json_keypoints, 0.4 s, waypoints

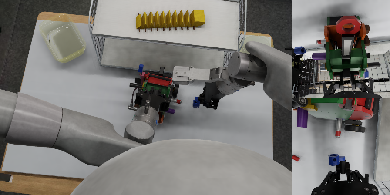R 433 -97 59, 1 26 -96, 100 4 2, 12. L 408 43 132, 70 -10 -71, 13 99 -1, 14. Camera 96 34 1021, 32 4 -95, 11 -99 0
{"right": {"points": [432.0, -129.0, 175.2, 417.4, -98.0, 59.2, 448.9, -96.8, 59.8]}, "left": {"points": [324.5, 55.1, 217.2, 410.7, 60.0, 132.1, 406.2, 26.6, 132.4]}}

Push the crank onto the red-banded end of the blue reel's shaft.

{"right": {"points": [429.4, -113.6, 158.9, 423.7, -81.3, 43.0, 443.7, -82.5, 43.4]}, "left": {"points": [324.4, 55.2, 217.2, 409.7, 53.3, 132.2, 407.1, 33.4, 132.4]}}
